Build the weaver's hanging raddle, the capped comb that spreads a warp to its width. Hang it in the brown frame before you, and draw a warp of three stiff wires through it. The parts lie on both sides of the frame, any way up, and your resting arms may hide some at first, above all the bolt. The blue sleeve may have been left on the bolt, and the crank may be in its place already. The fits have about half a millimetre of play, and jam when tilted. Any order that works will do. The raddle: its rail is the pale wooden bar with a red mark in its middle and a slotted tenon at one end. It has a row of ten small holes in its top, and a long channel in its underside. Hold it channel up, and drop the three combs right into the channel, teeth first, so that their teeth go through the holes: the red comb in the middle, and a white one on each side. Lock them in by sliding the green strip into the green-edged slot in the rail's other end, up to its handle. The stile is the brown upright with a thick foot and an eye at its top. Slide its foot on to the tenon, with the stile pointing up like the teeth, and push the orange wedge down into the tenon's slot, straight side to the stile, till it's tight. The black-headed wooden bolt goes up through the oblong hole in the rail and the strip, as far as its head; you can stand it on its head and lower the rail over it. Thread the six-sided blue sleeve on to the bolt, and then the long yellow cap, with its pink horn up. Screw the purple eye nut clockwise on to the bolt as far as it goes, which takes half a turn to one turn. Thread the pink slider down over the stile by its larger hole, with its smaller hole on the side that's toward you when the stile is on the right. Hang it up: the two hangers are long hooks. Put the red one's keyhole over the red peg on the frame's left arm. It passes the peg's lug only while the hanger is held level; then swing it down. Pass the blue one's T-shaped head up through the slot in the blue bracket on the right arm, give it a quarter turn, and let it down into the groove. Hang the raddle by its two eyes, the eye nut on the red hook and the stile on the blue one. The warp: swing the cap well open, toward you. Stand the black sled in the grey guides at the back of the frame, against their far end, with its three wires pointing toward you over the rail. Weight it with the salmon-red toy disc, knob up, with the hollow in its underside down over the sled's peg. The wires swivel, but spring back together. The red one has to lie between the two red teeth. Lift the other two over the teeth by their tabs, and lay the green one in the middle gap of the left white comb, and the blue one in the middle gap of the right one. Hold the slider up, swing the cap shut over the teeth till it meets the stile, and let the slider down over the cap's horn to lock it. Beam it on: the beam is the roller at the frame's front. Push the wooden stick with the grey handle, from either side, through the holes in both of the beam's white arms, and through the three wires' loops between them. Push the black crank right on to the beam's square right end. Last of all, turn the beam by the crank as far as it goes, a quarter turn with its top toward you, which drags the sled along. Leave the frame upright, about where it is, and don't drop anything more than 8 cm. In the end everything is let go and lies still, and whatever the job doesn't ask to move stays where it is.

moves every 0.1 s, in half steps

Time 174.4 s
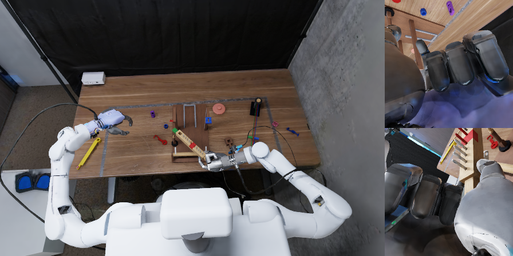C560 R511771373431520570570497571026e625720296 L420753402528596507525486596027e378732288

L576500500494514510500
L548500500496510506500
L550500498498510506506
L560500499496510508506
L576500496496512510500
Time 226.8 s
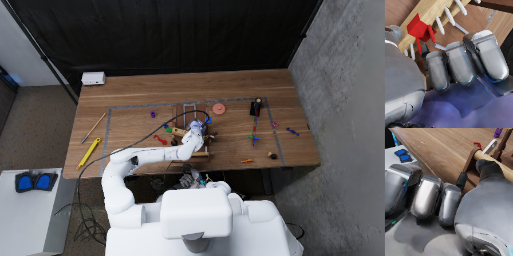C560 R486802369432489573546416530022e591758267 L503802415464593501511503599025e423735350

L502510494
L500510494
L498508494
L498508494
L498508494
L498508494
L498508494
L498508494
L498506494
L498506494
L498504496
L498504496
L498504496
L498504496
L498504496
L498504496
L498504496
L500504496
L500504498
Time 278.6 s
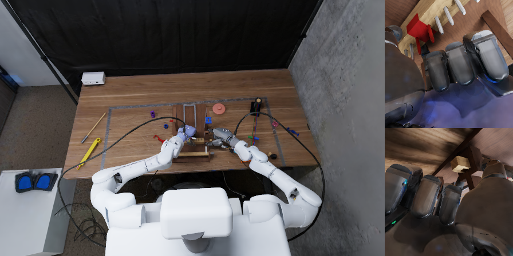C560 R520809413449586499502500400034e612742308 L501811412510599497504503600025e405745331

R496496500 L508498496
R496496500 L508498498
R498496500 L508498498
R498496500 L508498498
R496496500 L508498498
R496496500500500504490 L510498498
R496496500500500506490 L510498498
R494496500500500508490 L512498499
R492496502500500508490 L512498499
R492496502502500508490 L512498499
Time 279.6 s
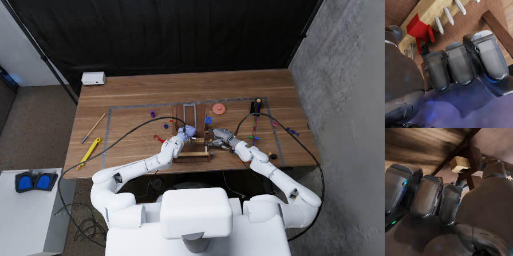C560 R520810413445584499502500400034e612742308 L501811412510599496504503600025e406745331

R492496500502500508490 L512498499
R494496500 L510498498
R494496500 L510498498
R494496502 L510498498
R494496502 L510498498
R496496500 L510498498
R496496500 L510498498
R496496502 L510498498
R496496502 L510498498
R496496500 L510498498
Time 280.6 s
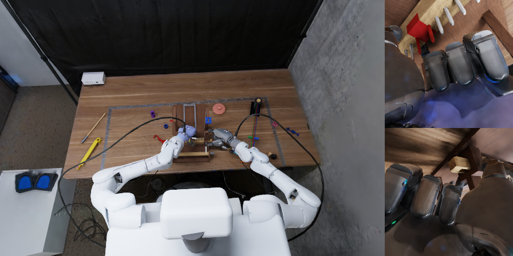C560 R519810413443582499502500400034e611743308 L501811412510599496504503600025e406745331

R496496500 L510498498
R496496502 L510498498
R496496502 L510498498
R496496500 L510498498
R498498500 L510498498
R500498502 L510498498
R498498502 L510498498
L510498498
R498498502500500500514 L510498498
R498498502500500500508 L510498498
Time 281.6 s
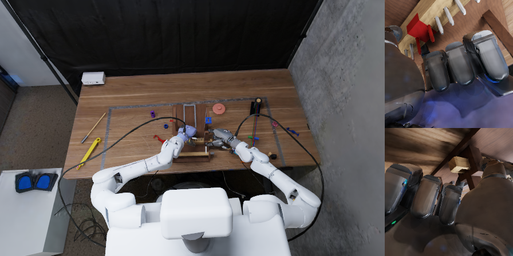C560 R519809413443582499502500400035e611743308 L501811412510599496504503600025e406745331

R498498502500500500508 L510498498
L510498498
R508508502 L510498498
R508508502 L510498498
R510508500498502498513 L510498498
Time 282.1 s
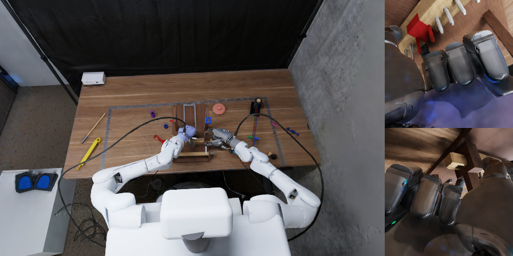C560 R518808413442582499503501400040e611743308 L501811412510599496504503600025e406745331

R512510501498502498513 L510498498
R512508503500502498506 L510498498
R514508505 L510498498
R514508507 L510498498
R516508507 L510498498
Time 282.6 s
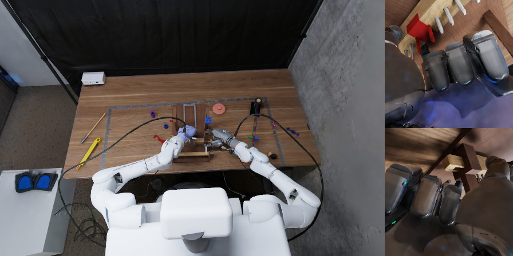C560 R518809412442581498504500400048e611743307 L501811412510599496504503600025e406745331

R514508507 L510498498
R514508507 L510498498
R514508507 L510498498
R514508507 L510498498
R514508507 L510498498
R510504504 L510498498
R506502502 L510498498
R504502502 L510498498
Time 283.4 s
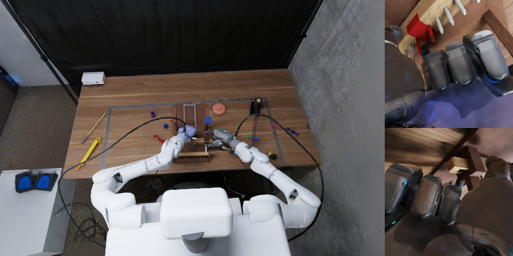C560 R519810412443582499503500400048e611743307 L501811412510599496504503600025e406745331

L510498498
L510498498
L510498498
L510498498
L504498498
L498500496500500500490
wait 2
L500500500500500500514
L500500500500500500508
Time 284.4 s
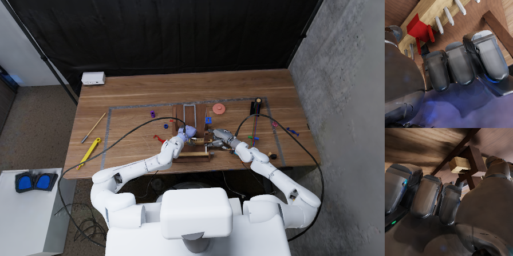C560 R519810413443582499502500400048e611743307 L501812411510599496504504600027e405745331

L500500500500500500505
L504492504
L504488508
L504490508
L502490508502500500514
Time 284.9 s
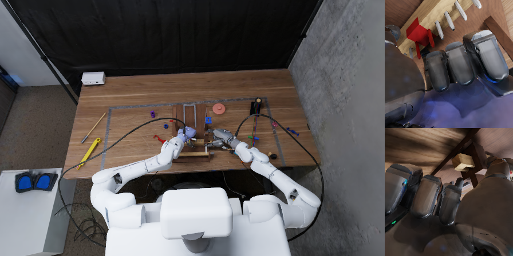C560 R519810413443582499502500400048e611743307 L501813411510599495504505600029e405745331

L498490506502500500514
L500486510504500498506
L501484512
L503484512
L503484512
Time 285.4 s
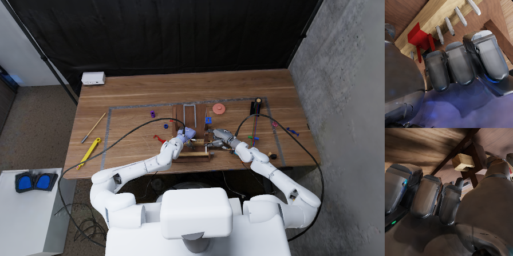C560 R519810413443582499502500400048e611743307 L500814410509599494504506600040e405745330

L503484512
L505484512
L505484512
L504488510
L504488510
L504488510
L504488510
L504488510
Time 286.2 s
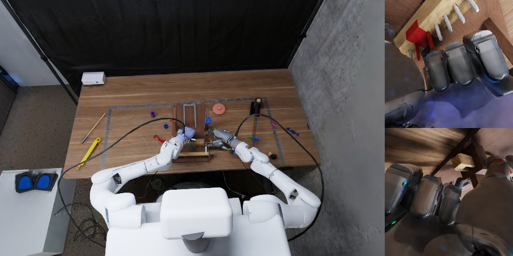C560 R519810413443582499502500400048e611743307 L500813410510599495504505600040e405745330

L504492508
L504494504
L502496502
L502496502
L502496502
L500496502
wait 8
R512482501 L498484500
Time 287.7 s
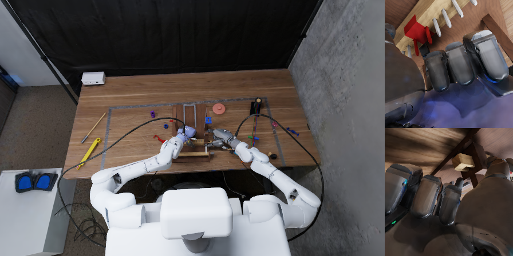C560 R520809413443582499502500400049e612742307 L500811411510599495504504600040e405745331

R524466501 L494466500
R538456492500498498500 L494454502
R547454478500496494500 L496452502
R554462469501496488496 L500472500
R552468462501496486500 L500488500
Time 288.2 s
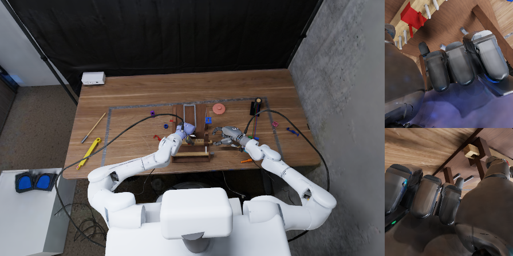C560 R532799410448586499504501400048e621729304 L499803411510599496504504600040e402742332

R548476460501496486500 L500502498
R550480462499496486496e525434475
R554482463499496484500e519428479
R556482465501496486500
R558486467501494484495
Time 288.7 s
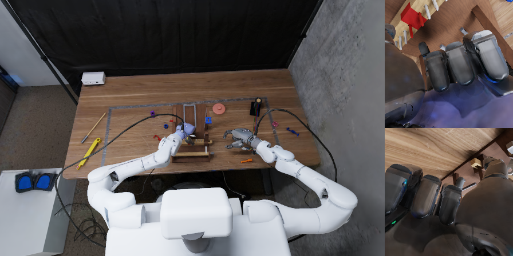C560 R547794401461592498507501400041e627710299 L499803411510599496504504600040e402742332

R560496465499494484495e505506438
R566498469499496484500e502544418
R567502475501498484496
R563506477503496484495
R563512473501496484500e494526450
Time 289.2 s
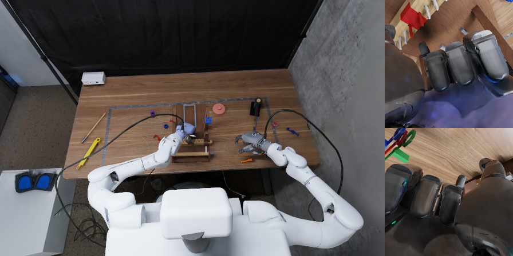C560 R563795394475597497511500401032e627713285 L499803411510599496504504600040e402742332

R563524471501496484500e492528454
R557528475503496486500
R553528477503496486500
R535520482500498492500
R525518485500498494500
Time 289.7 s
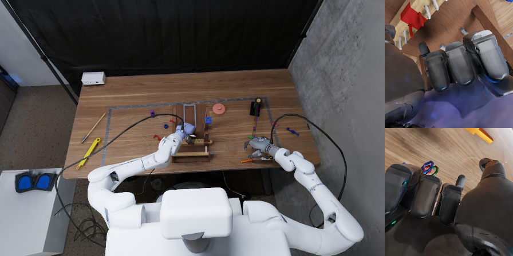C560 R575801389486599498515500401032e626717278 L499803411510599496504504600040e402742332

R525520485500498494500
R525522483500500494500e495514482
R521518485500500494500e495514484
R513514489
R508512490500498498500
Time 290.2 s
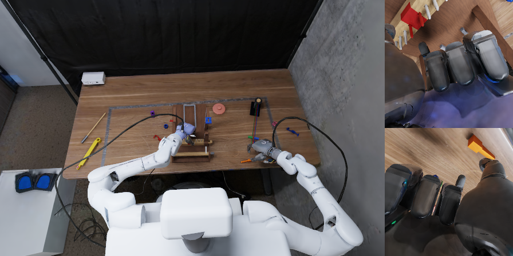C560 R580804387491600499515500401032e625718275 L499803411510599496504504600040e402742332

R510512490
R511514488498500498500
R513512489498500496500
R510510490
R504508494
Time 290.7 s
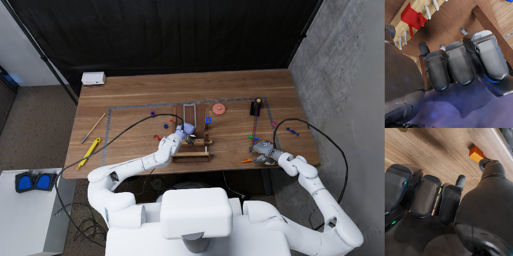C560 R583806385494600499516500401032e625718275 L499803411510599496504504600040e402742332

R500506494
R498504494
R498504496
R498504496
R498504496
R498504496
R498502496
R498502496
hold
R494506498502498494500
R492510498503496488500
R486510495501496488500
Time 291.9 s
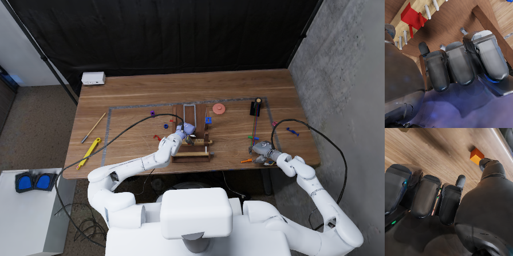C560 R583808385499600500517500401032e625718274 L499803411510599496504504600040e402742332

R490506494500498494500
R494502496
R498502496
hold
R500518498
R500532498
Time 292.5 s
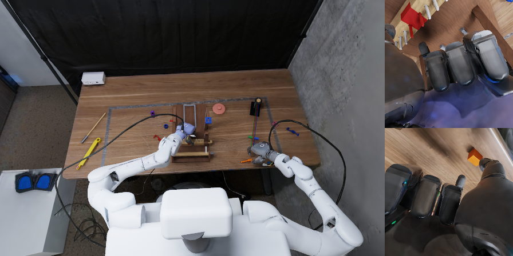C560 R582810385500600501518501402032e625718275 L499803411510599496504504600040e402742332

R500528496
R500524496
R500522500
R500524498
R500518498
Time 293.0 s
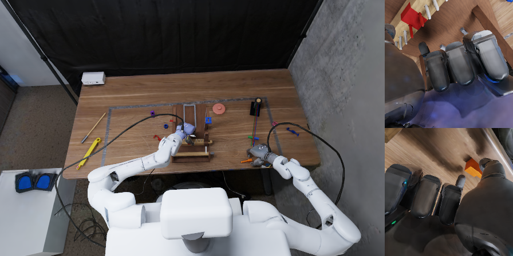C560 R582816385500600501518500402032e625719277 L499803411510599496504504600040e402742332

R500516498
R500516500e496516502
R500516500e494516500
R496512498498500500488
R494508496498500500488
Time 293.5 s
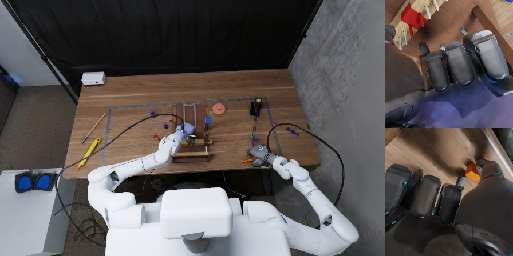C560 R582818385501600501517501402021e625721277 L499803411510599496504504600040e402742332

R500500500500500500500
R500500500
hold
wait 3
R498502498
R496502496
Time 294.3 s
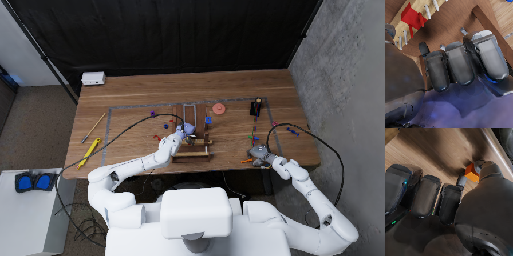C560 R582818385501600501518501402019e625721277 L499803411510599496504504600040e402742332

R496502496500500500482
R496500496500500500482
R496500498500500500492
R498500498500500500492
R498500498500500500492
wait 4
R500486498
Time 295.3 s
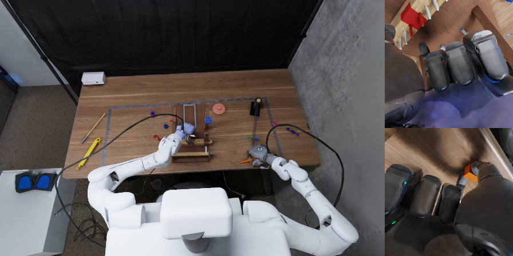C560 R582818384501600501517501402011e624721276 L499803411510599496504504600040e402742332

R500470500
R498460504
R498458504
R500474502
R500488502
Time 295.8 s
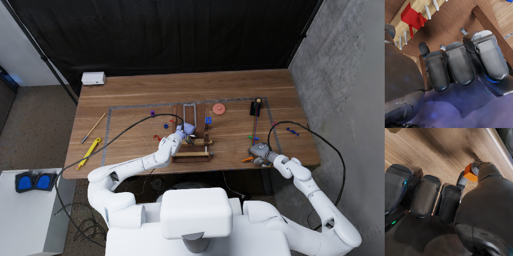C560 R582811385501600501517501402011e625719274 L499803411510599496504504600040e402742332

hold
hold
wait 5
R475490513506498494492 L504488496506496494500
R451482528515498489492 L508478492513492489500
R430476533521494487492 L511476487517490485500
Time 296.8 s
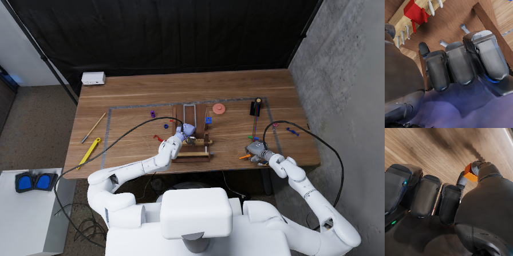C560 R577809388507599508518507402011e625720274 L500800410515599502500498600040e402744329

R449484518512496493492 L504484492510494490500
R451480516512494495492 L505482488508494490500
R447476521519494489492 L504468492515490487500
R431468525523492489492 L509466486517490485500
R451480512512494495492 L506480490510494490500
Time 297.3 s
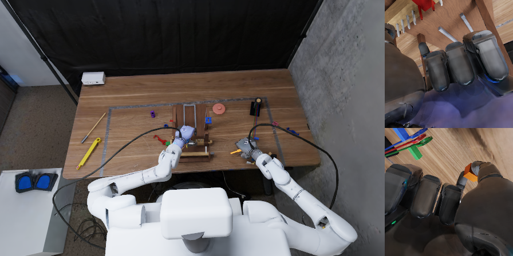C560 R564803394514596523523519405011e624723277 L503795408525596515492487599040e401749321

R453478510514494495492 L503470488511494488500
R449472516522494493492 L503450486515492483500
R437468511524492495492e492524504 L505448482515492483500
R444472505522492495492e490524500 L497442482511494483500
R446470503522492495492 L491434480509496482500
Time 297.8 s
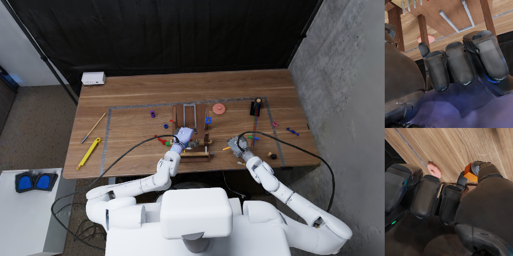C560 R552795397518589542530535411011e623726278 L503783403537589526484478596040e400751313

R446468503522492497492 L489424481509496482500
R466482502514496499492 L495452488507498488500
R470484499514496499492 L487454489502502492500e479492475
R464476500520494499492 L477444485498504492500
R454470496524492499492 L471422487499504488500
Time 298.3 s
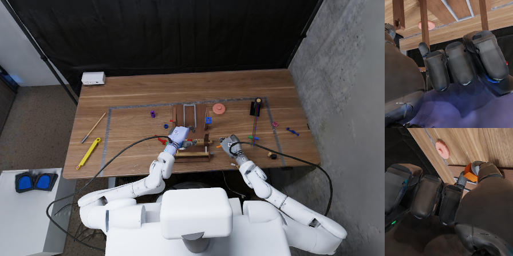C560 R543788397518580558536549421011e620731277 L500770399546585527483479596040e393748307

R470484497514496499492 L480444493500502492500
R472486495514494501492 L474446495500504496500
R468476496520492499492 L465444488494508496500
R464476494522492499492 L452426492496508496500
R478488495514496499492 L468442500
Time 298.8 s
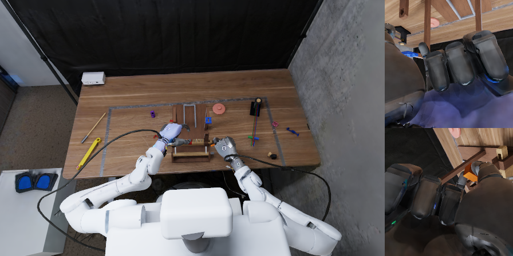C560 R535783396515569571540561432011e618735275 L493758396551584519487485598040e383737302

R480490495514496499492 L464448504500506498500
R474480495520494499492 L454454492492510498500
R466478492522492499492 L434434505498508500500
R480490495514494501492 L456448508e482468465
R480492495514494501492 L449458512500504504500e492484462
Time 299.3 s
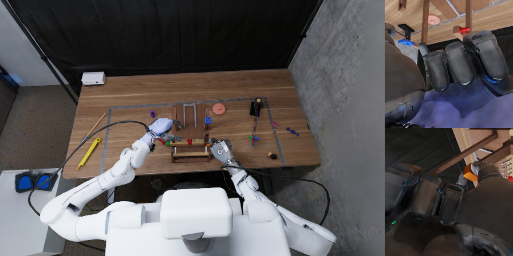C560 R529778395511557581544571445011e615739273 L483749393554584509495492600040e375725294

R476484495520492499492 L444466497492510502500
R468482490522490499492 L424454508496508504500
R482492495514494499492 L445466511
R482492495514494499492 L445474509498502502500e505516476
R478484495520492499492 L438480499494508502500e507522474
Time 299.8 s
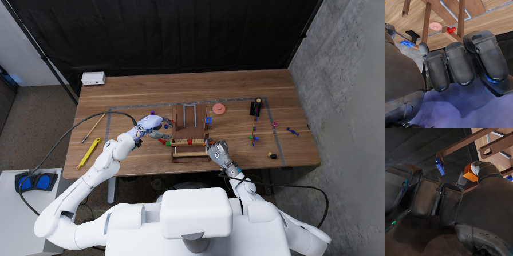C560 R523773394505542590548578460011e612743272 L470743392553585500503499600040e374724286

R472484493522490501492 L422474506496508504500
R482494497512494501492 L448480507
R482494497512494499492 L447486509502502502500
R476486495520490499492 L436490503500506504500
R472488495522488499492 L420488508498504506500
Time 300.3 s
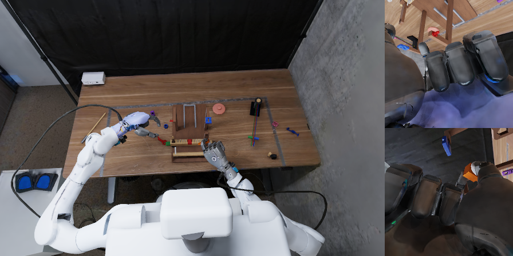C560 R517769392497527596550584478011e608747273 L455740392550586494509501600040e375725282

R484496497514494499492 L446490507
R484494497514494499492 L448496507502502502500
R476490497520490499492 L438500503504504504500
R472490497522488499492 L421502510504502504500
R484496499512492499492 L448500507
